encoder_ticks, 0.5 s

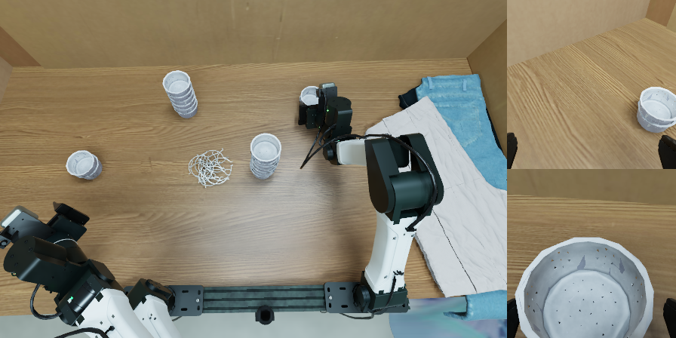R joints 8 130 65 39 -1 0, 559 -178 49, 88 13 -45, 14 -99 0, 90. L joints 53 38 20 -5 0 0, 173 480 196, 56 73 -39, 80 -61 0, 91. Camera 75 32 801, 33 -2 -94, -2 -100 1
2137,3525,2786,2489,2035,2047,90,2651,2484,2277,1993,2047,2052,91

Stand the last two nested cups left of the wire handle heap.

2141,3574,2836,2490,2034,2047,91,2651,2484,2277,1993,2047,2052,91
